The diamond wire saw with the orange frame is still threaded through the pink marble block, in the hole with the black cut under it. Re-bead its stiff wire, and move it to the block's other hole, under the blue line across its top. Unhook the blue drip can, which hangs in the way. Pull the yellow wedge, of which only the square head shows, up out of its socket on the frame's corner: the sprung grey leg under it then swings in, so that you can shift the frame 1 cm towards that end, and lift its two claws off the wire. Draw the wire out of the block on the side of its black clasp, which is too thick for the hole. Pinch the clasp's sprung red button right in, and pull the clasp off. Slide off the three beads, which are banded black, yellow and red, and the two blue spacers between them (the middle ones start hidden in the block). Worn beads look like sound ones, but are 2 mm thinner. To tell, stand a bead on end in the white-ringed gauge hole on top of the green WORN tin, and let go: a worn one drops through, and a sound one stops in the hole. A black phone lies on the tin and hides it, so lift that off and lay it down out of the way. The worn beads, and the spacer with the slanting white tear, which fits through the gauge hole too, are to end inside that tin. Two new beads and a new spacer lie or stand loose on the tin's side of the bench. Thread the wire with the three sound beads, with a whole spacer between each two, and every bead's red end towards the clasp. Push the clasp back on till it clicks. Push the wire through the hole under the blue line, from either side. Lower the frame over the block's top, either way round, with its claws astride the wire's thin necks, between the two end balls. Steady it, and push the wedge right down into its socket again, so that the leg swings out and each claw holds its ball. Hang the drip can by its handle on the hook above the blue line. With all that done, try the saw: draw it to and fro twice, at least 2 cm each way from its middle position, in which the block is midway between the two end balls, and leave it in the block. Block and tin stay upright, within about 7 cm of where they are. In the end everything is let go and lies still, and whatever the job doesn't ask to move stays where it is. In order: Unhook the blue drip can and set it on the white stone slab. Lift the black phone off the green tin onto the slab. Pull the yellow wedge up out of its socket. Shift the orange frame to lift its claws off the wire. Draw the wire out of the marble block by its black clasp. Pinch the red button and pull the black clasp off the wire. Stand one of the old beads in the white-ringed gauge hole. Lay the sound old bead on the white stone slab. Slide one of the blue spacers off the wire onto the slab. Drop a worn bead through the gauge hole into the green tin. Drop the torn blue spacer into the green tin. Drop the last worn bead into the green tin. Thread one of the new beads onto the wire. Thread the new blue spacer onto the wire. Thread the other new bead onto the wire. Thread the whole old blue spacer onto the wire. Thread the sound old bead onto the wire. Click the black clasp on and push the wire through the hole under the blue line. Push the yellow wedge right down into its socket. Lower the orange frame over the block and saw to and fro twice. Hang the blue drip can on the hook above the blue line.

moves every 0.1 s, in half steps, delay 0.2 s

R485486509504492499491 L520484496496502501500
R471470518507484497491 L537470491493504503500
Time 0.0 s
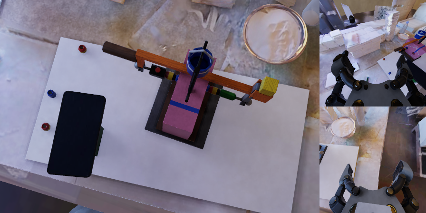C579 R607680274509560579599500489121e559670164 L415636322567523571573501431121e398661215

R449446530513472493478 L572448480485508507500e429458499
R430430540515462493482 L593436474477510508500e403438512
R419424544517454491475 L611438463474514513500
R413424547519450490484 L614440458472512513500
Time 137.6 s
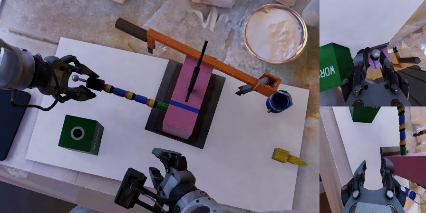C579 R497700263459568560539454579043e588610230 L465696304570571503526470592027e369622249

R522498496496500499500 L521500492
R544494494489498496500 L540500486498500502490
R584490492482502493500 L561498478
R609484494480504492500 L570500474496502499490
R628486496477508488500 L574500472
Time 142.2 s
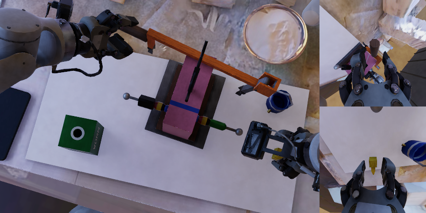C579 R564705266481598510536498593047e605591208 L487679328570561536531428563043e379629258

R502506498498498500460 L505504503500500500460
R500500500500500500466 L498500502500498500470
R500500500500500500474 L498500502500498500477
R500500500500500500474 L500500502500500500477
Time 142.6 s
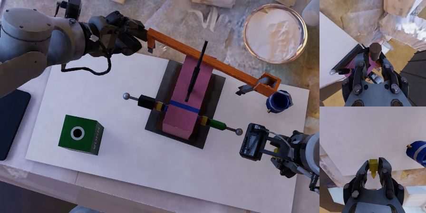C579 R564708266481598509535498594026e604593210 L490681329570561536531428563024e382632260

R500500500500500500474 L500500502500500500477
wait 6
R500480500 L500480500
R500460500 L500460502
R500462502506500509490 L507422507
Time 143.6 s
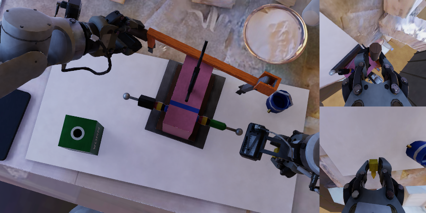C579 R564708265481598509535499594026e605593209 L490681329570562536531429563024e382632260

R501472504510500519490 L510398510502504500490
R504476501515502534490 L513376514504506497490
R504474501519502547490 L509368517504506497490
R510474500519506545490 L509382515504506497490
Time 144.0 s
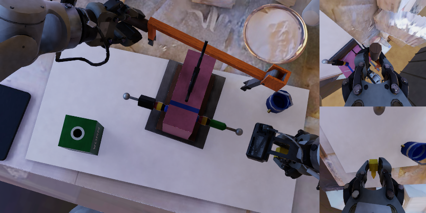C579 R563701266471595513534498594026e607591203 L491667329570563534532430564024e382629262

R508474500516506540490e520538435 L507396515504504497490
R504478501511504526490e512528457 L504430509e500460520
R506486501507504517490 L505450507502502498490e495458515
R502490500504500509490 L498482502
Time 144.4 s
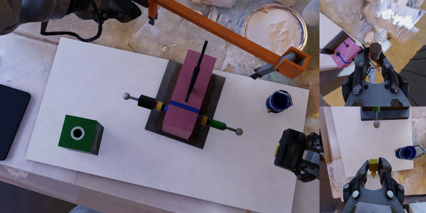C579 R563695266444579524536497593026e612597191 L492646332572562531534429562024e383624267

R506498499 L500492502
hold
hold
hold
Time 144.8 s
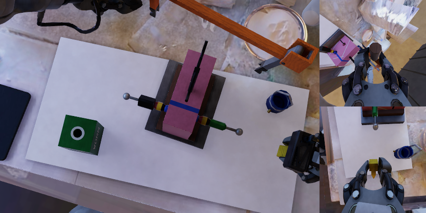C579 R563694266440576526536497593026e613599188 L492641333572562531535429561024e382619269

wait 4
R496478503504500511490 L492500477500502500490
R495458505508500523490 L486500456500504500490
R496426509515502538490 L477502423500508500490
R494404509518500552490 L469502398502510500490e432436444
R498392511521500557490 L465506389500510502490e433418435
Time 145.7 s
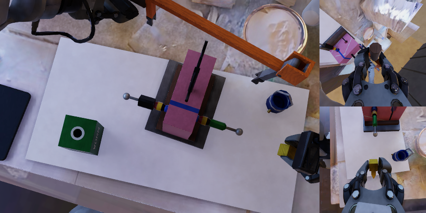C579 R562687266430566529536497593026e613600185 L490641326573561530535429561024e378616265

R498390511521500559490 L461512389499510504490
R496390509519500559490 L469524412499506504490
R494394509519500559490 L475538433
R491410508518498552490 L481564455498496502490
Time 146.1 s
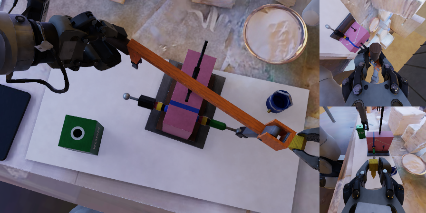C579 R560662268410524535536498593026e614603182 L484641305575561526538428558024e366601253

R491424506514498544490 L484586470498490502490
R493448503509498529490 L489598486496482503490
R494468503506498519490 L496594499496476501490
R496486503504500509490 L502582502496476501490
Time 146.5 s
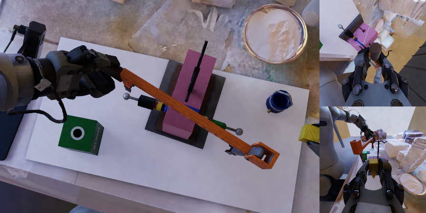C579 R559644269407487535536500593026e613606184 L481654299573561531535427559024e364596249

R496498501 L501572504496474501490
L501552496498482498490
L499542486498492500490
L498522490
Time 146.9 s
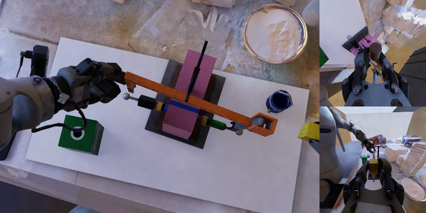C579 R559641270408480535535500594026e613607185 L480669301566561543524428565024e366605251

L501508494
hold
hold
hold
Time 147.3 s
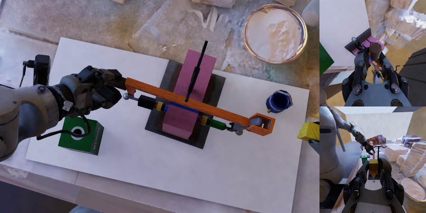C579 R559641270408480535535500594026e613607185 L480672300565562545523428566024e366608251

L501514496498498498490
L502526491
R479504508 L499534494
R458506516 L500534498
R435510520 L498530500
R423512523 L496528499
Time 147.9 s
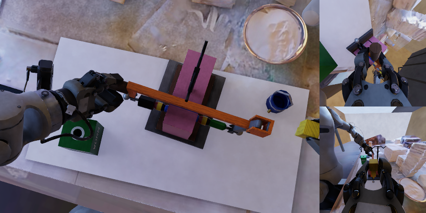C579 R557641271409480536537499593026e613607186 L480677299565561545522429567024e367610252

R436510516 L490518502
R457506508 L486510503
R480504504 L489504504
R492502500 L494504501
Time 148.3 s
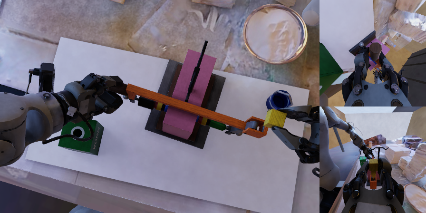C579 R545643275409480535536500593026e612608191 L479681299565561544521429567024e367612251

L498502500
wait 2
R498508500
R500516500
R502518498
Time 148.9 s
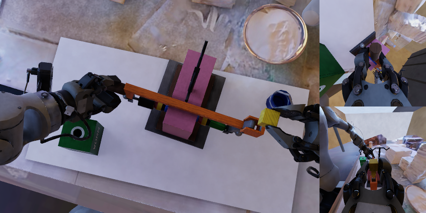C579 R543643275408480535536500593026e611608193 L478681299565561545521429567024e367611251

R502520498
R500522500
R498518500
R498518498
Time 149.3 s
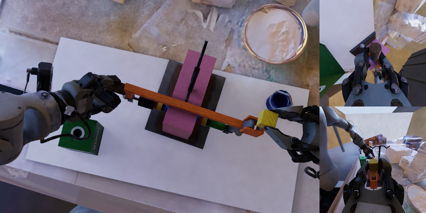C579 R543646275408480535536500593026e611609194 L478681299565561545521429567024e367611251

R500520498
R500518500
R498518500
R498520498
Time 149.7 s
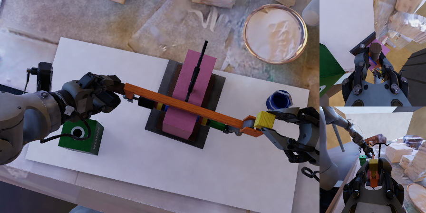C579 R543649276409480535536500593026e610611195 L478681299565561545521429567024e367611251

R498516498
R500518498
R500522498 L500504500
R498516498
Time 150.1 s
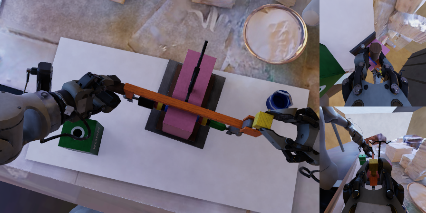C579 R543652276409479535536500593026e610612196 L478682299565562545521429567024e367611251

R497522496 L500504498
R497526496 L500506498
R497526496 L500506498
R499530496 L500506498
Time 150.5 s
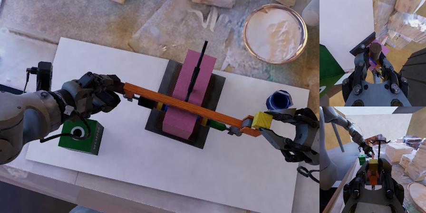C579 R543653276409478535536499593026e609614198 L478682300565561545521428566024e367611251

R499534496 L499504496
R499532496497500494490 L499504496
R499538494497500493490 L501506496
R501526496 L501506496
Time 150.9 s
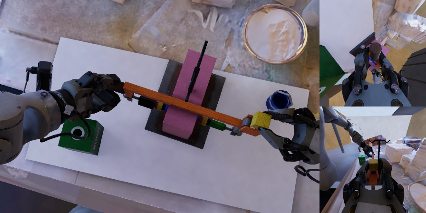C579 R543656276409478535536499593026e608615199 L478682300565561545521428566024e367611251

R499522496e499516494 L499506496
R499522496e500514492 L499504496
R501522496497500494490 L501504496
R499522494497498494490 L501504496
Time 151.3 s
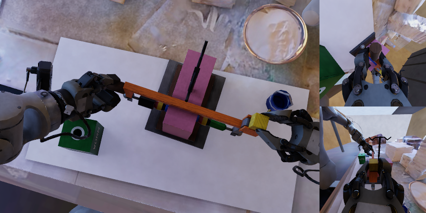C579 R543657276409477535536499593026e608617199 L478682300565561545521428566024e367611251

R499522494497498494490 L501504496
R501522494495500495490 L501504496
R501522494495500495490 L501504496
R499522494497500494490 L501504496
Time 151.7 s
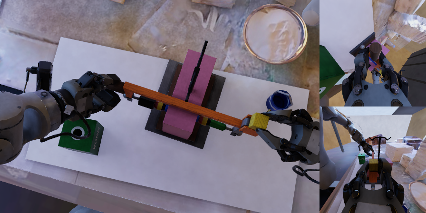C579 R543657276409477535536499593026e608617199 L478682300565561545521428566024e367611251

R497514496497500493520 L501502496
R497508496497500493520 L501498494
R520506488499498496516 L501498496
R544498484 L502500498
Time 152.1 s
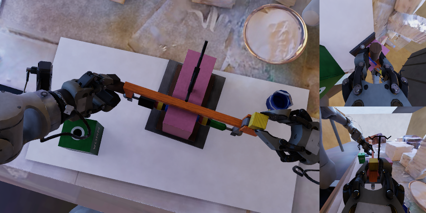C579 R542658276409480535536499593036e608617198 L478682300565561545521428567024e367611251

R553514492494508491500 L502500498
R553524500491514483500
R566542514482522471491
R576564526474532460491
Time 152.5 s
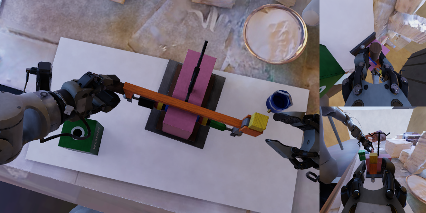C579 R549660274409485538538500592045e610615194 L478682300565561545521429567024e367611251

R582578535473534454490
R579588542471534453494
R564580539472530459500e503496485
R549572532475524466500e499504496
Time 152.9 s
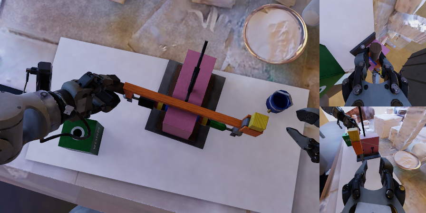C579 R564676281420520557558502581034e612611187 L478682300565561545521429567024e367611251

R531550523486516480500
R517536513490510488500
R509520506495504493500
R500504500
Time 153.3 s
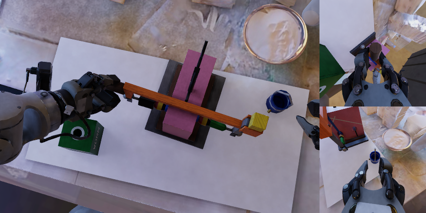C579 R574689287437545563571499571032e612610187 L478682300565562545521429567024e367611251

hold
hold
R488510510
R475518521
R472520524
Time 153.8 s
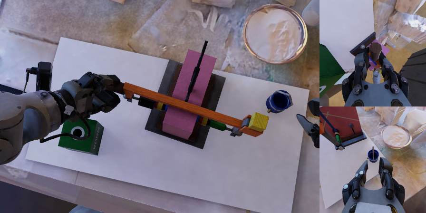C579 R574691288438547563571499570032e612611188 L478682299565562545521429567024e367611251

R475518521
R486512513500502500468
R494504503500502500468
R500502498498500500481
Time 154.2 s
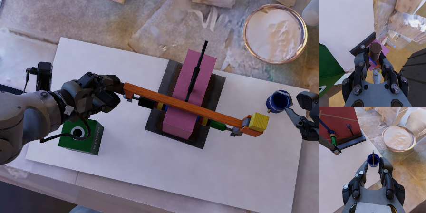C579 R569694292438547563571499570025e611612193 L478682299565562545521429567024e367611251

hold
hold
hold
hold
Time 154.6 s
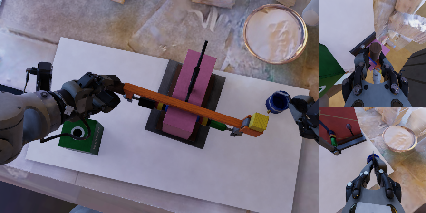C579 R569694292438547563571499570004e611612193 L478682299565562545521429567024e367611251

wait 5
R500476500
R500452502
R480424514505500503497
R464410525505502503497
R439392522505496503497
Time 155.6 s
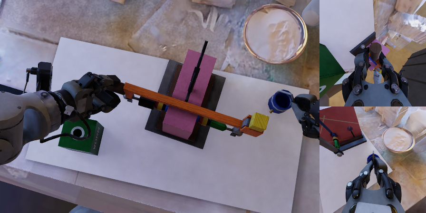C579 R569689293439548563572500570004e611610191 L478682299565562545521429567024e367611251

R425380514507490503497
R412380496507482503497e505484483
R405388479504478501497e503490485
R399406460502472502497
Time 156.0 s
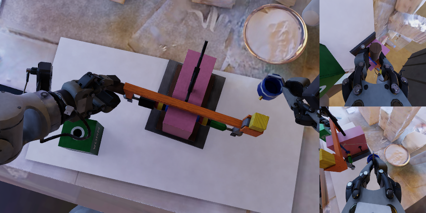C579 R556669295436547561568500573004e613604189 L478682299565562545521429567024e367611251

R394418445502464502497
R390434437500462500497
R385446432500462500497
R390462444500468500497e493502528
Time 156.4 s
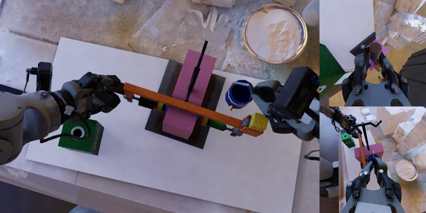C579 R536652286424547545551500586004e613602188 L478682299565562545521429567024e367611251

R398472456502476500497e492508534
R425482480500488502497
R448490496500498502497
R474496503
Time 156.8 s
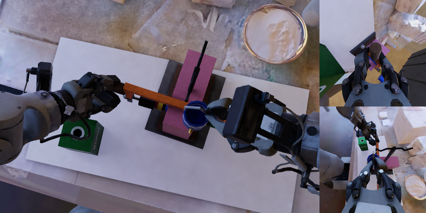C579 R516645277417548530534500594004e612601193 L478682299565562545521429567024e367611251

R487498496
R496498499
R496496499
R496496499
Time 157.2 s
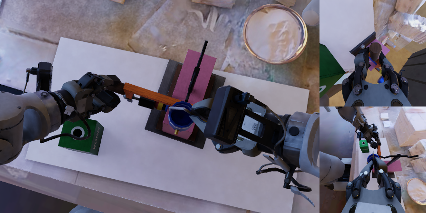C579 R511645277417547530534500594004e611600197 L478682299565562545521429567024e367611251

R498496498
R498496498
R496496499
R496496499
R498496498
R498496498
R498496498
R498496498
R498496498
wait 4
R505502517
R512502532502498502497
R514506540
R513510538502500502497
R506518523
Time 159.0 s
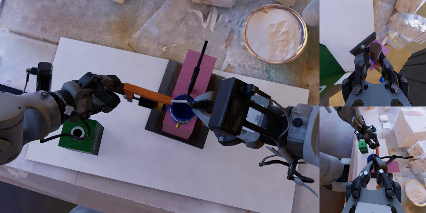C579 R513644281416546530533499594004e610601198 L478682299565562545521429567024e367611251

R502528510
R500530500
R500528500
R500518502498500498527
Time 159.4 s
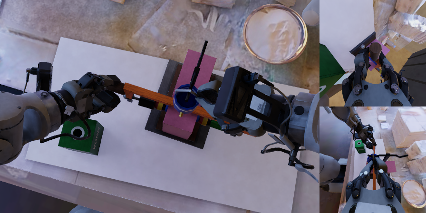C579 R514648285416545531533498594004e609602201 L478682299565562545521429567024e367611251

R500508500500500498527
R500504500500500500520e500510498
hold
R500504500
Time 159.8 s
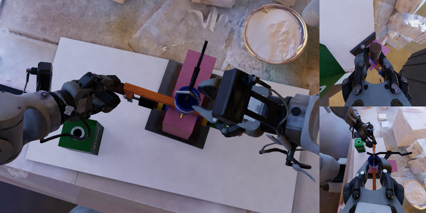C579 R514650285416545530533499594028e609603201 L478682299565562545521429567024e367611251

R502504502
R502504502
R502504502
R502504502
R502504502
hold
R517494493
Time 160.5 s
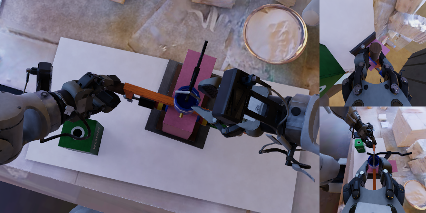C579 R514650285416545530533499594030e609604201 L478682299565562545521429567024e367611251

R532484488
R562480482
R581484475
R585492478
